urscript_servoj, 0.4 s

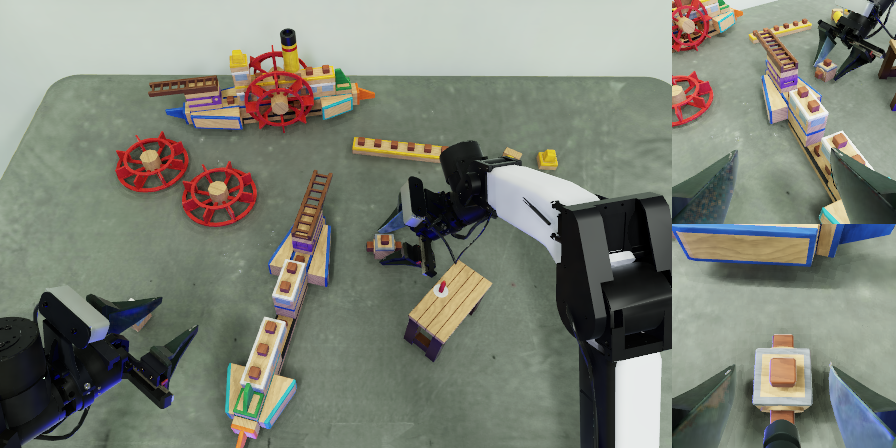R joints 13 129 93 -39 -44 -73, 434 -88 20, 0 71 -70, 100 1 0, 56. L joints -13 31 25 -21 21 12, 232 186 175, 72 -54 -44, -59 -80 1, 58. Camera -7 -8 715, 57 0 -82, 1 -100 0
servoj([0.2221, 2.2554, 1.6295, -0.6855, -0.7759, -1.2699]) # right
rq_move(92) # right
servoj([-0.2236, 0.5378, 0.4285, -0.3607, 0.3679, 0.2029]) # left
rq_move(85) # left

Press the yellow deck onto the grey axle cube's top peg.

servoj([0.1998, 2.1354, 1.7547, -0.8712, -0.7187, -1.2077]) # right
rq_move(91) # right
rq_move(82) # left
